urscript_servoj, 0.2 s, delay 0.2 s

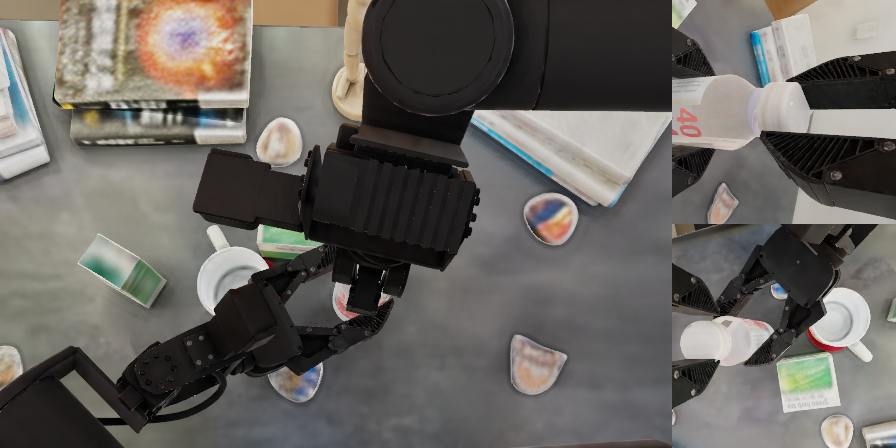R joints -95 -15 95 -103 -152 78 -61, 283 15 206, 0 0 -100, 98 -21 0, 40. L joints 25 43 -24 -131 12 15 -19, 284 12 111, 46 -80 -38, -87 -50 0, 58. Camera 150 43 849, 26 1 -97, 3 -100 0
servoj([-1.6531, -0.2666, 1.6534, -1.7895, -2.6449, 1.3645, -1.0732]) # right
rq_move(161) # right
servoj([0.4388, 0.7538, -0.4202, -2.2798, 0.2154, 0.2641, -0.3292]) # left
rq_move(119) # left

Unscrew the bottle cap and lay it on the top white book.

servoj([-1.7197, -0.2644, 1.6724, -1.8048, -2.6426, 1.3539, -1.0120]) # right
rq_move(255) # right
rq_move(215) # left
